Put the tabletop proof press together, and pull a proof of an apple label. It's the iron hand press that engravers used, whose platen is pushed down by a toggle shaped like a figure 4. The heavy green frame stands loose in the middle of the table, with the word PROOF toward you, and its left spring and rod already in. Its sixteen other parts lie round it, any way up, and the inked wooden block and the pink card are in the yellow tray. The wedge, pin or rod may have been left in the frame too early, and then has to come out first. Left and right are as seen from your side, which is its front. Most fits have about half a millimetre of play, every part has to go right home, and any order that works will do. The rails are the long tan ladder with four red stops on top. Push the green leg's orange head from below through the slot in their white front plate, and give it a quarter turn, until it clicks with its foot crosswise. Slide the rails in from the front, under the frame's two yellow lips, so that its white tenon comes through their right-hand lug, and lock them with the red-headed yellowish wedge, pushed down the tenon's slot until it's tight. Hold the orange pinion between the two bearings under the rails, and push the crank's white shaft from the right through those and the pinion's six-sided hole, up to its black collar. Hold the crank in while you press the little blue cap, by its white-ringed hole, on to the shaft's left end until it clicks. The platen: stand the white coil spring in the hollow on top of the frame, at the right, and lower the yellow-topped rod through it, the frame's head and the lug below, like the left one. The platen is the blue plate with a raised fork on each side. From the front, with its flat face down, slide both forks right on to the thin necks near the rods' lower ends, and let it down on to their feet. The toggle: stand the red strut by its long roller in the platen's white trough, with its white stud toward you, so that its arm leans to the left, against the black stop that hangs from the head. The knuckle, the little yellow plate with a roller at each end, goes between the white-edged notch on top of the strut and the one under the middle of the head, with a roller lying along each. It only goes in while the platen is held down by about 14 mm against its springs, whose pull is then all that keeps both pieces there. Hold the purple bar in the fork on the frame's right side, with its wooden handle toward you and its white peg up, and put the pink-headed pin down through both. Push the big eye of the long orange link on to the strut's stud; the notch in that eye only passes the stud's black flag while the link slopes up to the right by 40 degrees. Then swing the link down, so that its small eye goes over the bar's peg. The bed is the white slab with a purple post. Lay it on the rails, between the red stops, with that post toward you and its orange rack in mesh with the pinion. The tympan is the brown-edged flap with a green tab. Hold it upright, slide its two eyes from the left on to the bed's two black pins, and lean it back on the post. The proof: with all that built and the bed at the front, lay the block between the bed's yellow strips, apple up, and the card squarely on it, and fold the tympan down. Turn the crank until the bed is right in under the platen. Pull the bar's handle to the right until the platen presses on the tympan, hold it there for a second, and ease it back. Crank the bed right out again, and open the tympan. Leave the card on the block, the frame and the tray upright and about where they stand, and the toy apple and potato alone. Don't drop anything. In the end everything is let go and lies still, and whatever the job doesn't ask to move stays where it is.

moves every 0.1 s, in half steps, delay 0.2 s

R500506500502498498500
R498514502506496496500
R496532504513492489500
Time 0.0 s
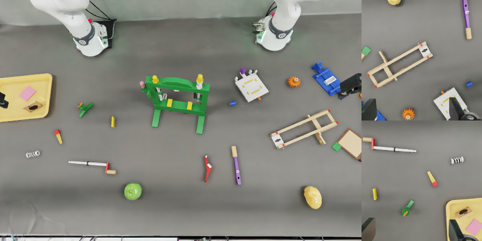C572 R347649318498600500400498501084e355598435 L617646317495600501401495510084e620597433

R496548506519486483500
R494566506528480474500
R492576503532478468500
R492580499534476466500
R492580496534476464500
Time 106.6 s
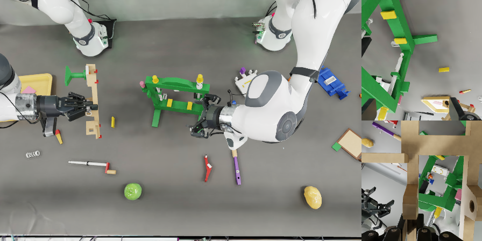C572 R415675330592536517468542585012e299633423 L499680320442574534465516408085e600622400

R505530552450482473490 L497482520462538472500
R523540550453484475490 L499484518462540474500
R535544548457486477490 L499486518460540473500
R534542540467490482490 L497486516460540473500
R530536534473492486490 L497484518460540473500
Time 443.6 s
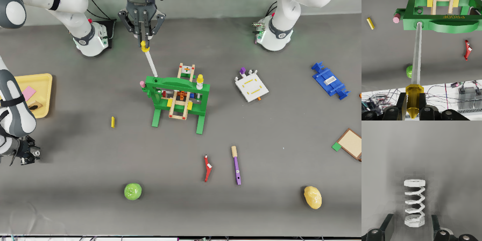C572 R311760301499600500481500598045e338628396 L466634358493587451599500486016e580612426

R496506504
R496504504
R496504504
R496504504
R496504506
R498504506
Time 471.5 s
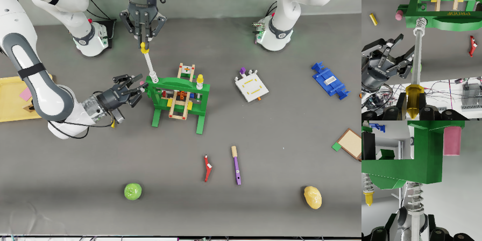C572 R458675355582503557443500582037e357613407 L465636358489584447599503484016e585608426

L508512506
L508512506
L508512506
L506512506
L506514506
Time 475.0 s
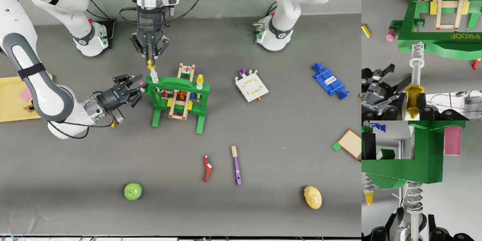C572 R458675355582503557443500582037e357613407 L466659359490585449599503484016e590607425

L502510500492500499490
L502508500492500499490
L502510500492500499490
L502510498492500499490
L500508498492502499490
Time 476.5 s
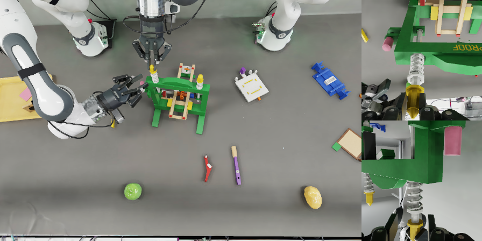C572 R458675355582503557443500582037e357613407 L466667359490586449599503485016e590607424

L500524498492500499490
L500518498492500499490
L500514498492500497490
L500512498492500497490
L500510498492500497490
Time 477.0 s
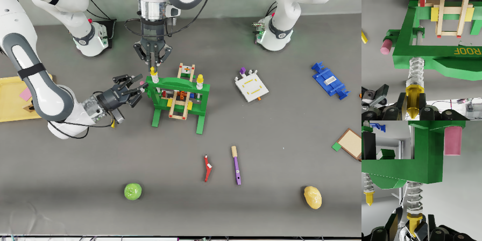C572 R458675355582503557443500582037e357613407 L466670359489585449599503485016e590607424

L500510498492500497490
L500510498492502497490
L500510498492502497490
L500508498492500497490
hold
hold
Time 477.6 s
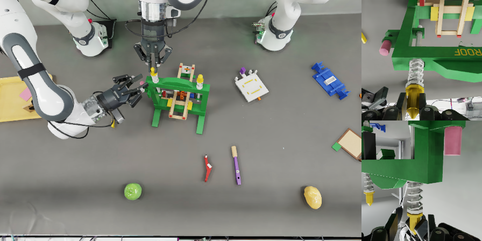C572 R458675355582503557443500582037e357613407 L466671359489585448599503484016e590607424

hold
L500500500500500500490
hold
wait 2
L500500500500500500514
L500500500500500500512
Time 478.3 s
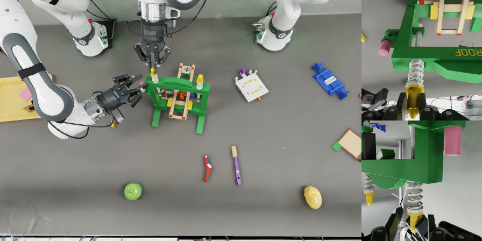C572 R458675355582503557443500582037e357613407 L466672359489584446599502484016e590607424

L500500500500500500512
L500498500500500500505
L498492496
L498488496
L498488496
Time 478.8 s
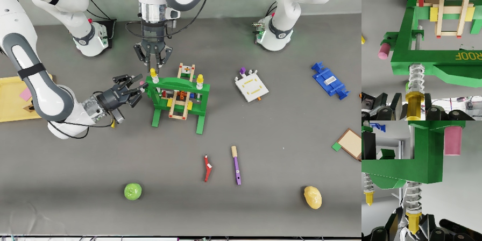C572 R458675355582502557443500582037e357613407 L466673360490584447599502484028e590607424

L500488496
L500490496
L500492498
L502496500
hold
hold
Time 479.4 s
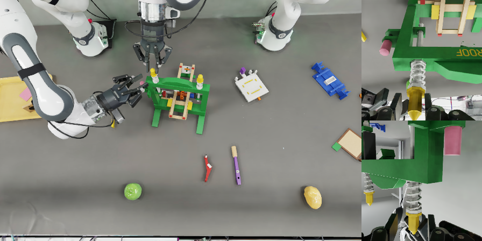C572 R458675355582502557443500582037e357613407 L466672359489584446599503485028e590607424

hold
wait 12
R492500496 L502494506
R487500491 L501488508
R471502482498498502500 L505472518
R459506475494498504500 L508458529500498502500
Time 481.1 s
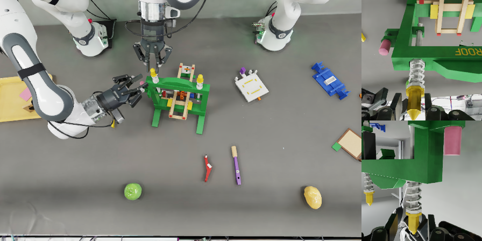C572 R458675355582502557443500582037e357613407 L466671359490584446599502484028e590607424

R446516471486492507500 L514452535502490504500
R438528470477486513500 L520448537502484506500
R433542476469480518500 L526462532501470510500
R437550480463476520500 L530476528503460514500
R439558484459474521500 L532492526505452518500
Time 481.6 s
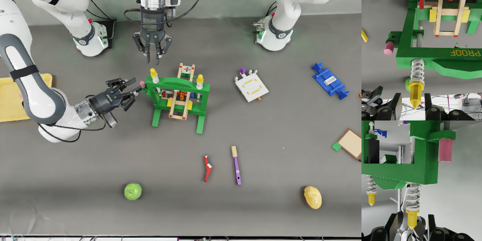C572 R451677351581508558442503581037e356613407 L468664365491584446599502487028e591604428

R443562486456472523500 L532502526505448518500
R443564486454472523500 L532506526505444520500
R445566484454472525500 L533508524503444520500
R445566482452472525500 L533506524501444520500
R445564482450474527500 L535506520499444520500
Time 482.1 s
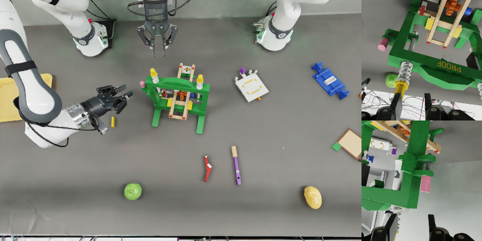C572 R440686350570532564429514569037e356614407 L474662371499584446598511516028e592602433

R443562482450474527500 L537504520499442520500
R439558484448474529500 L537504518499442520500
R435556486448474529500 L537504518497442520500
R435558488448474529500 L537504518497444520500
R432560494450476527500 L537506518495444520500
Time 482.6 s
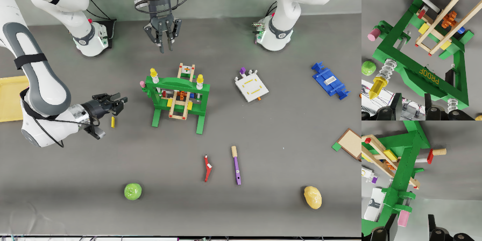C572 R431698347554557562417521552037e358612408 L480663376509585448586520547028e592601436

R430560496450476527500 L539506518495444520500
R426560497450474529500 L541508517493444520500
R424558497448474529500 L543510517493444520500
R426554497448474529500 L545510515491444517500
R426552497448474529500 L545510515491444517500
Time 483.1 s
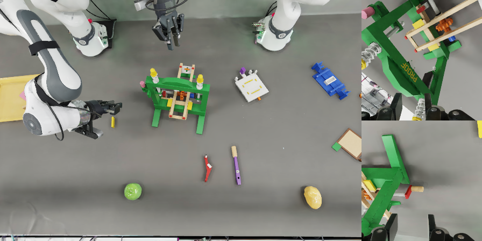C572 R421709344536579549408521534037e360608415 L487664380518585450563529572028e592600438

R424550499448472529500 L545510515491444517500
R424550499448472529500 L545512515491444517500
R426548497450472527500 L547512513489444517500
R426546497450472527500 L549514511487444517500
R432540498454474525500 L551516511485444517500
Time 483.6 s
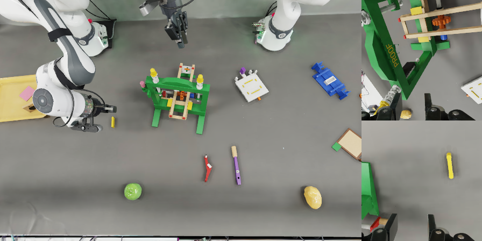C572 R411720342518594527402515514037e362602424 L496666384527585454533537587028e593599441

R438534498456476523500 L553516511485444517500
R450520499465480520500 L556516510485444515500
R462510500473484514500 L558516510485444515500
R474498498481490511500 L558518508485444515500
R482490497485492509500 L560520506483444515500
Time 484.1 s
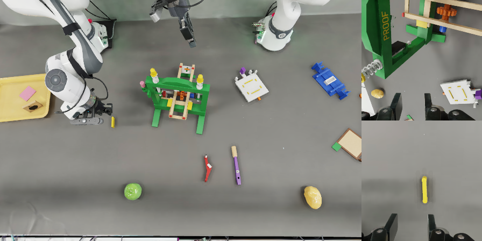C572 R402729342505600506400505499037e363599431 L505669387535584458500545589028e595598445

R486486495490494507500 L564520502483444515500
R490486493490496505500 L566522500481444515500
R490488493492496505500 L570522500481446513500
R490488495492496505500 L570524500479446513500
R492490497494496506500 L570524500479446513500
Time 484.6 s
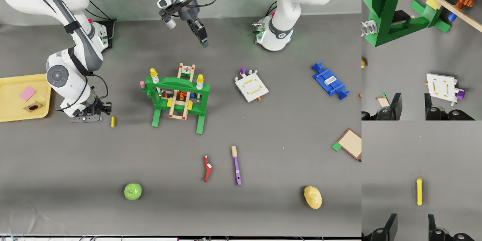C572 R400730342503600503400503497037e363599433 L516673389543583464468551580028e598596449

R494492502494498504500 L570526500479446513500
R498496502 L570526496479446513500
L570528494477446515500
L573532493477446513500
L573534491475448512500
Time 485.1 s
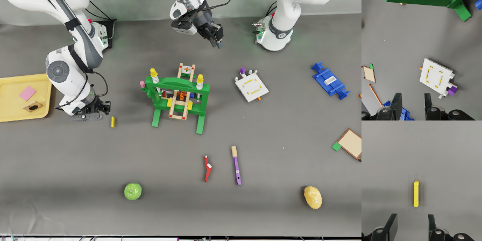C572 R399728341500600499400500494037e363598435 L530677390550581471442557558028e601595454

R500502496 L573536491475448512500
R502502496 L573538491473448514500
R502502496 L573538489473448512500
R502502496 L575538489473450512500
R502502496 L577540487473450510500
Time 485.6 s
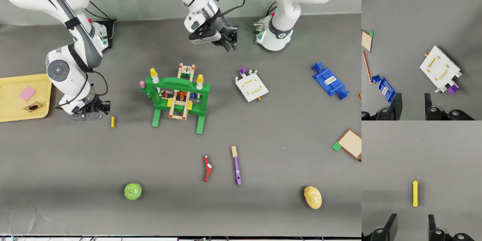C572 R398728342500600499400500495037e363598436 L545683390557579479426561529028e605594459

R502502496 L579542485471450510500
R502502496 L581544485471450510500
R502502496 L581544483471450510500e518500527
R502502496 L555532485477464509500e517500521
R502502496 L555532487477464509500
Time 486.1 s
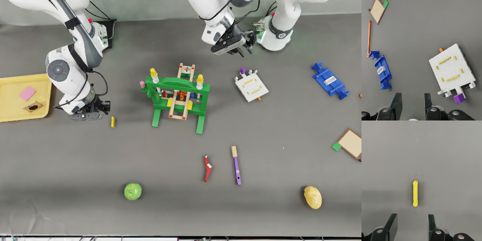C572 R398728342500600499400500495037e363598436 L561690388561578486421561495028e607594465

R502502496 L555536489475462508500
R502502496 L539530492480470507500
R502502496 L549534487480468507500
R502502496 L557536484478464507500
L545530485480470507500
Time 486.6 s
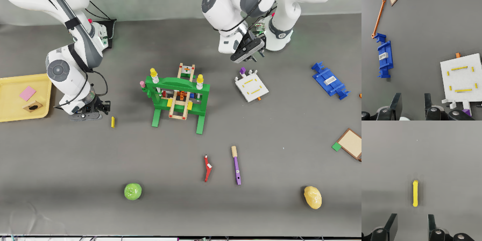C572 R399728342500600499400500495037e363598436 L574695387564577493425560471028e609594467

L555534483478468505500
L561538482476464504500
L551532483478470505500
L560536478476468502500
L566538476474466500500
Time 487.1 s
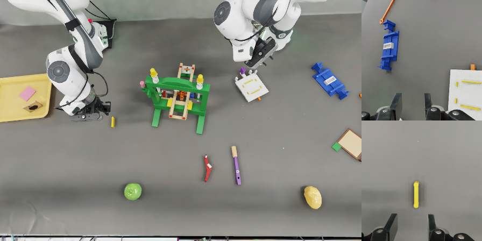C572 R399729341500600499400500495037e363598435 L585701386565576499434556450028e609594467

L556532475476472500500
L564534472476470498500
L572536468474468498500
L562530468476474496500
L568534466474472496500
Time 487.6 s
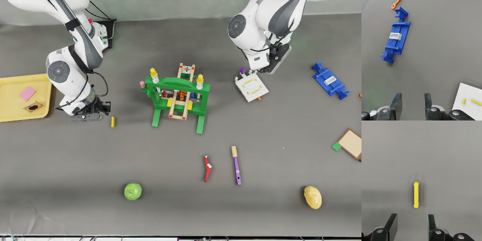C572 R399729341500600499400500495037e363598435 L597707385565576507447551432028e609594466

L572538464474470494500
L562536466476474494500
L566542466476472494500
L568548464476470492500
L562548464478474495500
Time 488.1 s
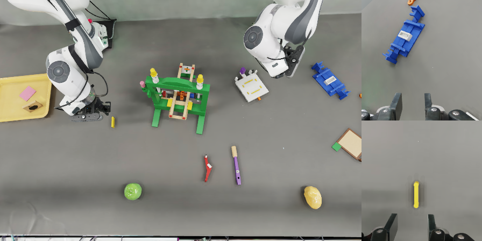C572 R399729341500600499400500495037e363598435 L610712383565575512465544417028e609593464

L567552462480472495500
L571556462478470495500
L562552464480472493500
L566554464480472493500
L564554464480472493500
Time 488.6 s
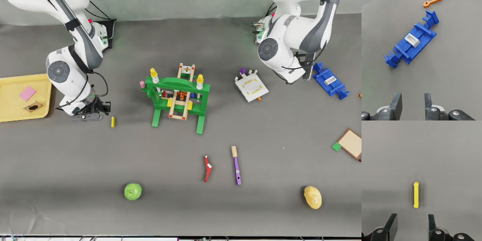C572 R399729341500600499400500495037e363598435 L624718380566574517484536408028e610593458

L561552462480474495500
L540542466484482497500
L532538466486486497500
L526532464486488495500
L526528462486490495500
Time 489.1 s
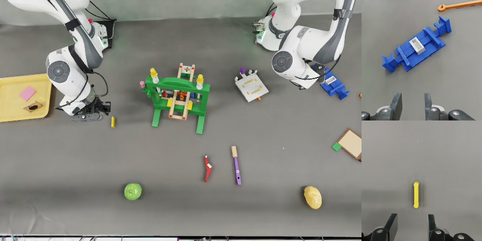C572 R399729341500600499400500495037e363598435 L636724379565573523503529404028e613593450

L524528463488490497500
L522528465488492497500
L520528465490494497500
L516528465490494497500
L514528467490494497500
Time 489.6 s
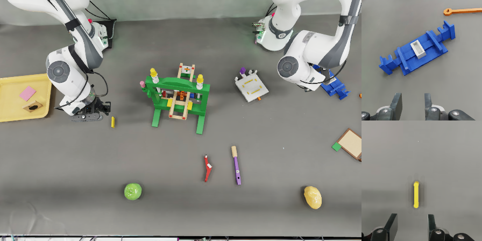C572 R399729341500600499400500495037e363598435 L641726378565572526511525404028e614594446

L516528467490496497500
L512526467490498499500
L508522468492500499500
L504520470492500499500
L502516470492502499500
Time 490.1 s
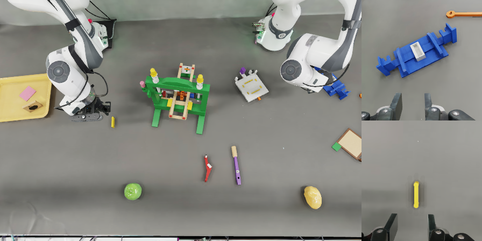C572 R399729341500600499400500495037e363598435 L644728377564572527516523404028e616594443

L500516470492502499500
L502516472494502500500
L501516478
L501514484
L501510492
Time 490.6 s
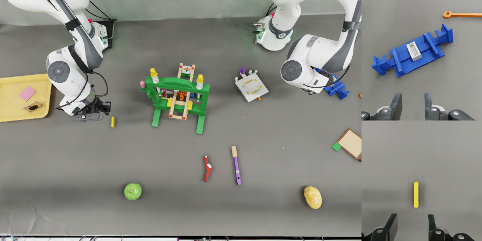C572 R399729341500600499400500495037e363598435 L644729375565572525515520403028e616594442

L500504496
hold
L500494502
L500494502
L500494502
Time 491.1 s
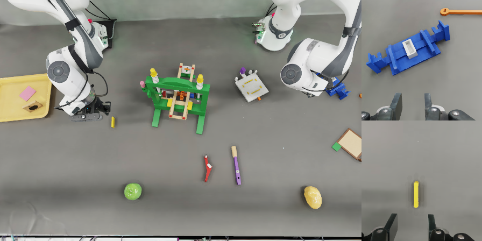C572 R399729341500600499400500495037e363598435 L644731373564572525516520403028e617595438

L500494502
L500494502
L500494502
L500494502
L500494502
L500494504
L500496504
L500498506
L500500506
L500500506
L498500506
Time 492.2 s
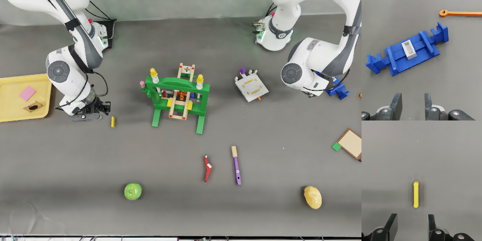C572 R399728341500600499400500495037e363598435 L645730373564572525516519403028e617595439

hold
L524512496494490496500
L551526489490480493500
L565532486486474493500
L579548483486468493500
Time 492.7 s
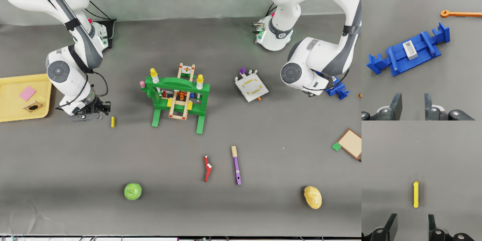C572 R399728341500600499400500495037e363598435 L646730373565572525517518403028e617595439

L579558479486466495500
L572562472488466495500
L550554473492474497500
L542550473492478497500
L536544472492480497500
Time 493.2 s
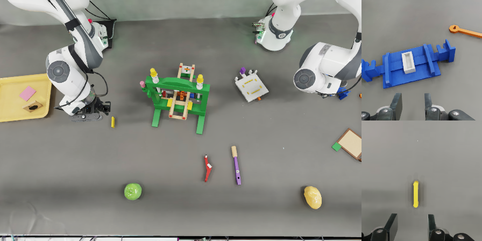C572 R399729341500600499400500495037e363598435 L659734373565570530534508406028e622597434

L536540474492482497500
L536536476492484497500
L533534480494486498500
L529534482494488498500
L525534484496488500500
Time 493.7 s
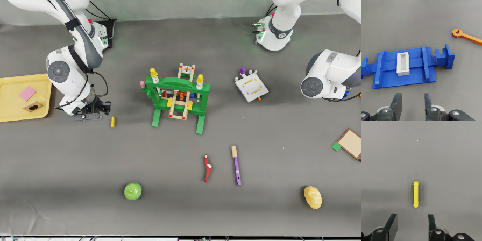C572 R399729341500600499400500495037e363598435 L664738371563570533543503410028e625599428

L525534484496488500500
L527534482496488500500
L525532484496490500500
L519530485498492500500
L515528487
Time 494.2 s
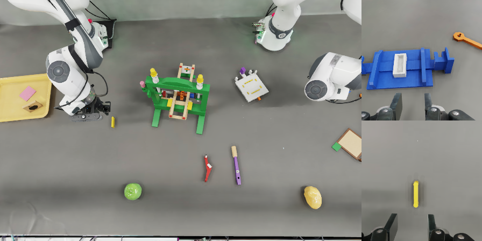C572 R399729341500600499400500495037e363598435 L668739370562570535548501412028e627600425

L511526487
L511524487
L511524489
L511522491
L508518493
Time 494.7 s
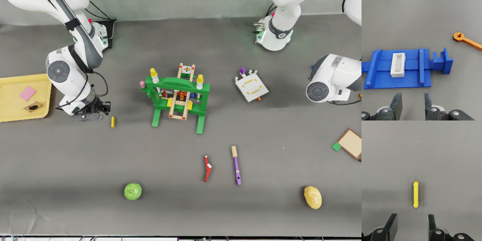C572 R399728341500600499400500495037e363598435 L669740369562570535550500413028e628601424

L504512496
L500502498
L498496500
L498492500
L498492502
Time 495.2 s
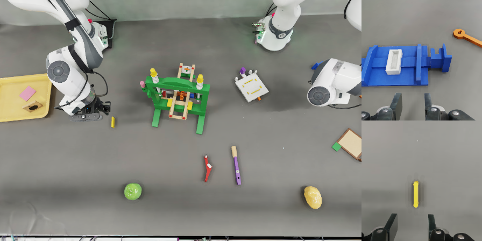C572 R399729341500600499400500495037e363598435 L670744368561570537551501414028e630603420

L498492502
L498492502
L498492502
L498492502
L498494504
L498496504
L496498506
L496500506
L498500504
